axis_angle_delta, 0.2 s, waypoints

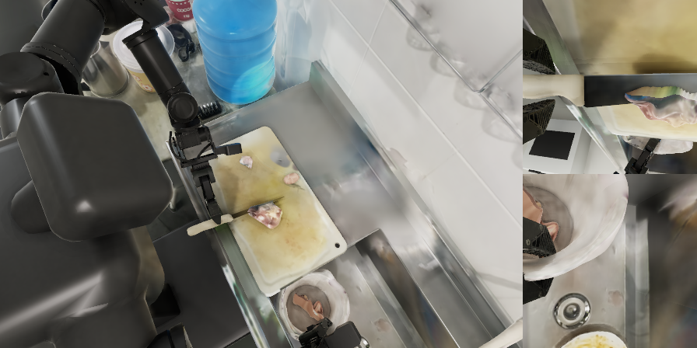R 319 -362 62, 50 -1 -87, -2 -100 0, 9. L 165 52 166, -16 -80 -57, 1 -58 81, 32. Camera 172 -211 1080, 18 33 -93, 88 -48 0

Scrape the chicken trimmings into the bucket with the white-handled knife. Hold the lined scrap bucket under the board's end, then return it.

right position: -0.2 -0.2 -0.1; rotation: -0.86 0.47 0.18 0.3; gripper: 0.0
left position: 0.1 -3.2 0.1; rotation: -0.01 -0.01 -1.00 2.0; gripper: 0.0
